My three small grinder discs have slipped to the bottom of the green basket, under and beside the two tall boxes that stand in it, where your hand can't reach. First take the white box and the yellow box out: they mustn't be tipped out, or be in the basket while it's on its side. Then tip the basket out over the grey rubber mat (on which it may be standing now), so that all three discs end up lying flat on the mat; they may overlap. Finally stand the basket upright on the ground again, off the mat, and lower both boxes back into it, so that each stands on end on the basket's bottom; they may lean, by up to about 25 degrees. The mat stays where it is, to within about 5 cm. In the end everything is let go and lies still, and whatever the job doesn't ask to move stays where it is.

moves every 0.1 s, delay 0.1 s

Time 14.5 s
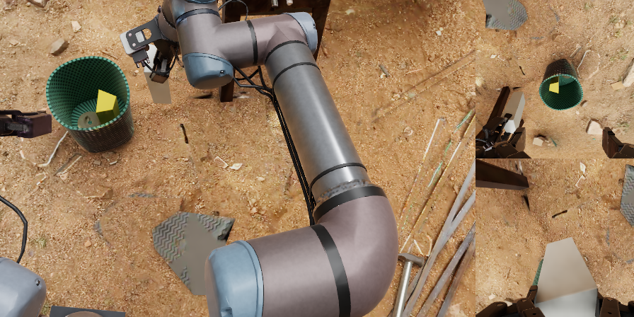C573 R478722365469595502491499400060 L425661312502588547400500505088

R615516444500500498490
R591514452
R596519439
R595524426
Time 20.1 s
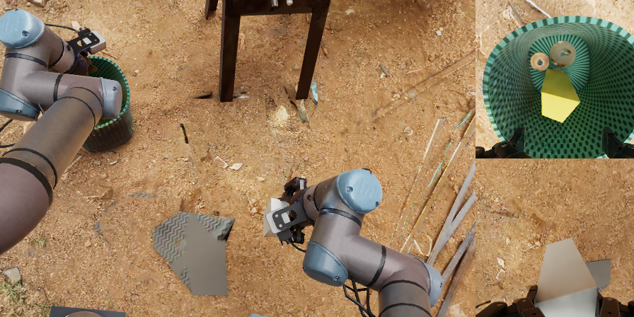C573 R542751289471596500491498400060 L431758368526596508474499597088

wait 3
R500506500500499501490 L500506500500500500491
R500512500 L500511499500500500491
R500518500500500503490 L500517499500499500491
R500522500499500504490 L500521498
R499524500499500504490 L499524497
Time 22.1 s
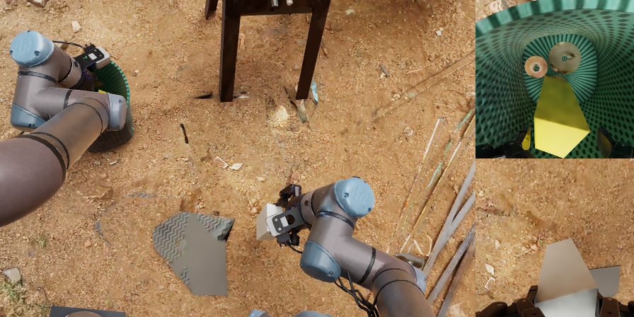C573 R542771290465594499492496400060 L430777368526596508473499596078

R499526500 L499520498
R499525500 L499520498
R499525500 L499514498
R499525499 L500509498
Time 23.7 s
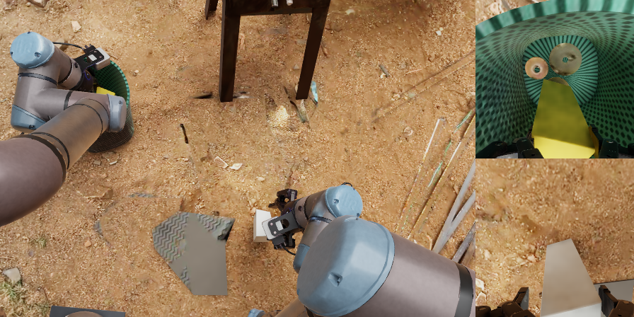C573 R542785289465594499492496400080 L430775368525596508473499596060

R500479500 L502473500
R500476500 L502473500
R500476501 L502474500
R500476501500500500460 L502474500
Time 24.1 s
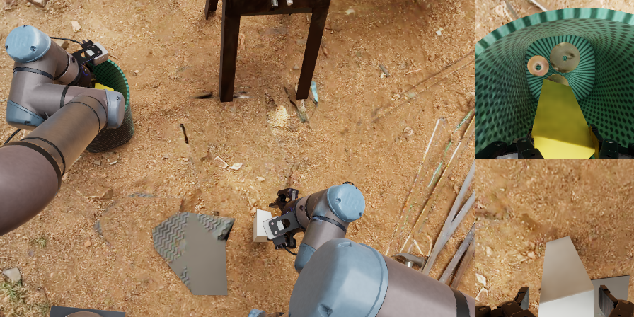C573 R542781289465594499492496400080 L430770368525596508473499596060

R500476501500500500460 L502474500
R500475501500500500460 L503473500
R500475501 L503473500
R500475501500501500467 L503473500
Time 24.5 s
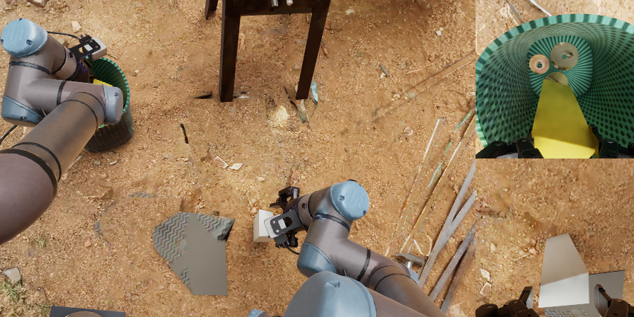C573 R542775289465594499492496400057 L430763367525596508473499596060

R500475500500500500482 L502473500
R500476500 L502474500
R500481500 L502474500
R500487501 L502474500
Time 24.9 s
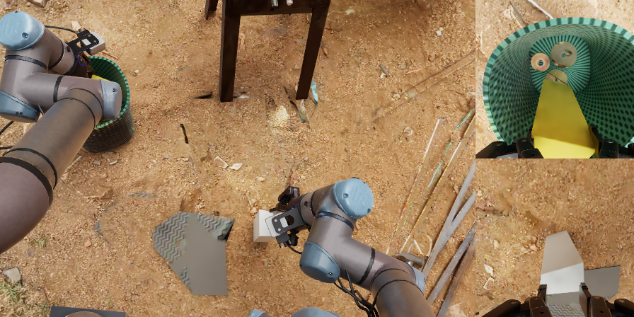C573 R542769289465594499492496400039 L431757367525596508473499596060

R500492501 L502473500
R500496501 L502473500
R500498501 L502473500
L502473500
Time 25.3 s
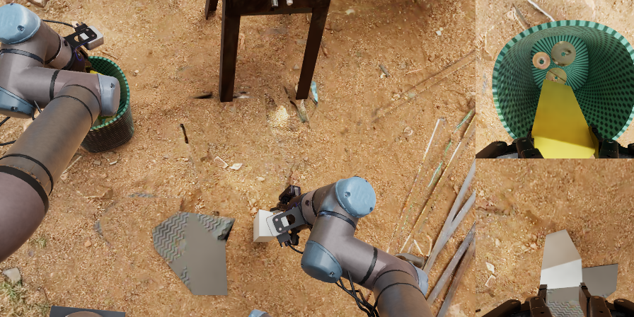C573 R542768289465594499492496400039 L431752367525596508473499596060

L502473500
L502474500
L502474500
L502474500
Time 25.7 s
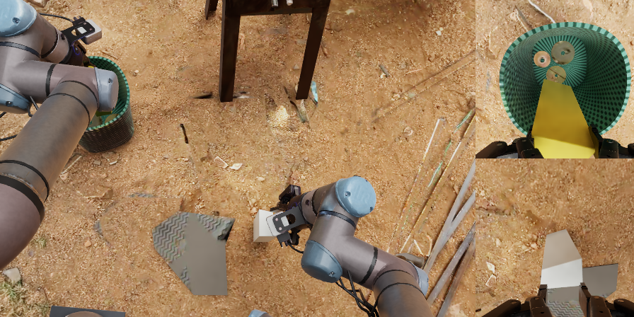C573 R542767289465594499492496400039 L431746368525596508473499596060

L502473500
L502473500
L502473500
L502474500
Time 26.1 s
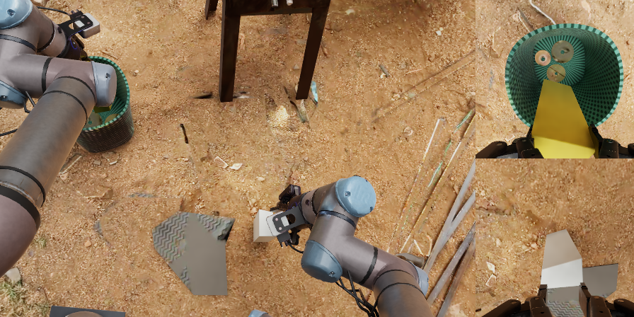C573 R542767290465594499492496400039 L431740368526596508473499596060

L502475500
L502477500
L502480500
L502481500
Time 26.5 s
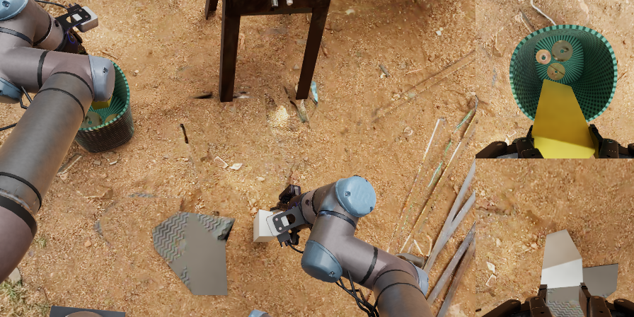C573 R542767290465594499492496400039 L432735368526596508473499596060

L502483500
L502484500
L501485500
L501486500
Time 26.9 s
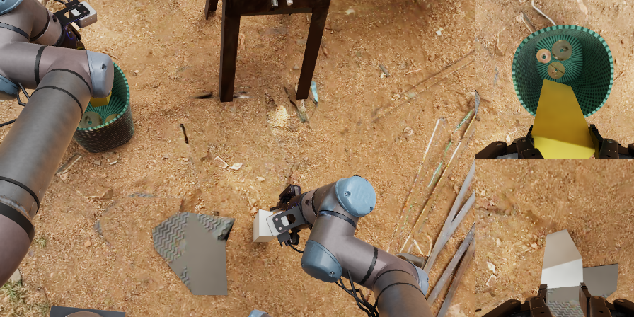C573 R542767290465594499492496400039 L432731368526596508473499596060

L501487499
L501488499
L501489499
L501490500
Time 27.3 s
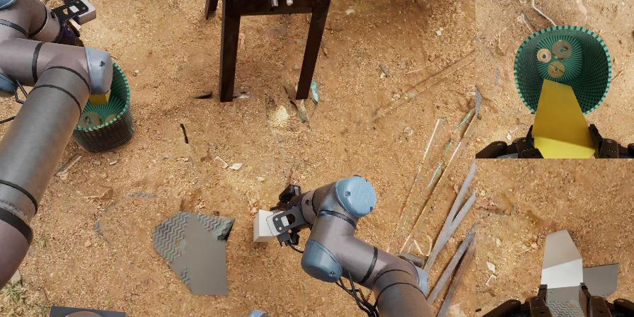C573 R542767290465594499492496400039 L432729368526596508473499596060

L501491500
L501492500
L501492500
L501493500
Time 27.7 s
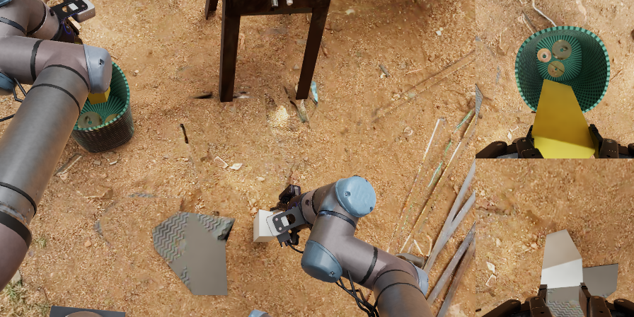C573 R542767290465594499492496400039 L432727368526596508473499596060

L501493500
L501493499
L501493499
L501494499
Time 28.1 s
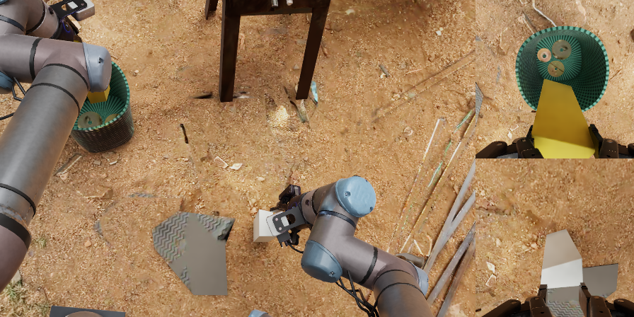C573 R542767290465594499492496400039 L432726368526596508473499596060

L501494500
L501494500
L501494500
L501494500
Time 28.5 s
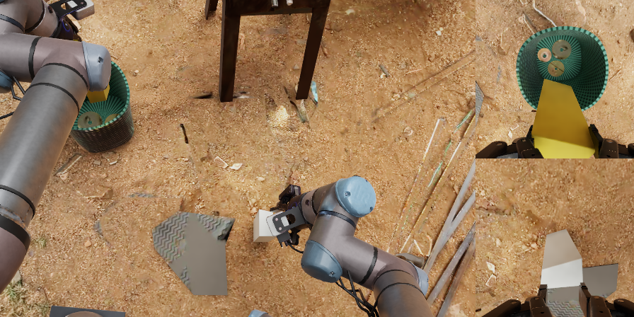C573 R542767290465594499492496400039 L432725368526596508473499596060

L501494499
L501495499
L501495499
L501496500
